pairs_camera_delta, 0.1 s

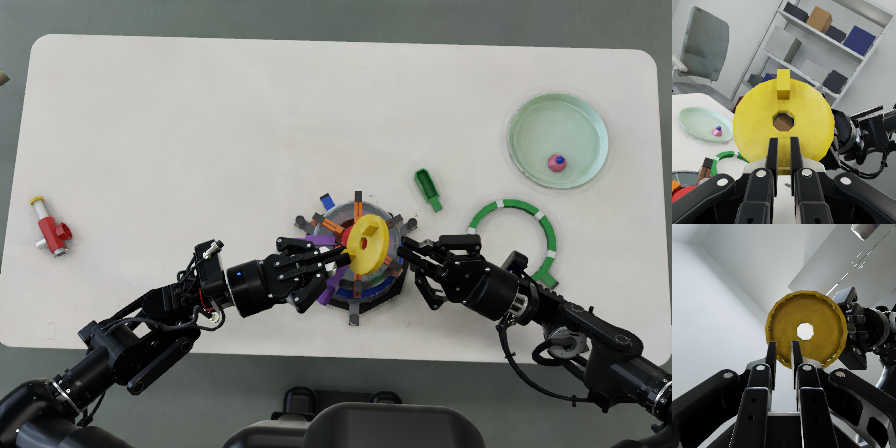R 104 36 1071, -89 -45 -12, -45 77 45, 16. L 7 48 1079, 95 -32 3, 26 70 -66, 11. Camera 1358, 0 -21 -98

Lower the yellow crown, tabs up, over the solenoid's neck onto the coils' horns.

R: position x=+17 y=+7 z=+23 rotation rx=-8.6 ry=+2.6 rz=+2.0 grip=+12 | L: position x=+23 y=-15 z=-5 rotation rx=-1.6 ry=-7.9 rz=+3.7 grip=-11
